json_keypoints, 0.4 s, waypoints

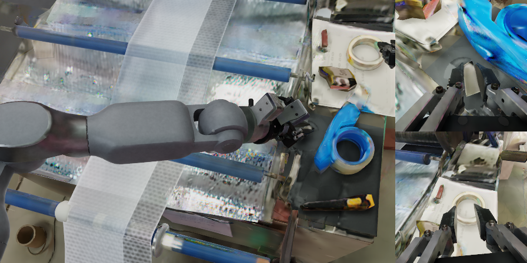R 768 -408 135, 75 24 -61, 31 -95 0, 28. L 586 -264 21, 40 -62 -67, -84 -54 0, 18. Camera 196 -168 822, 39 20 -90, 19 -97 -13
{"right": {"points": [678.0, -437.0, 208.0, 761.1, -384.9, 134.7, 775.8, -430.8, 134.6]}, "left": {"points": [538.8, -189.2, 102.1, 570.4, -274.3, 21.4, 602.5, -253.8, 21.3]}}

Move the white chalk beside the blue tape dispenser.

{"right": {"points": [678.1, -437.1, 207.8, 761.0, -384.9, 134.4, 775.8, -430.9, 134.3]}, "left": {"points": [540.5, -193.8, 92.2, 579.6, -273.7, 11.0, 596.4, -262.9, 11.0]}}
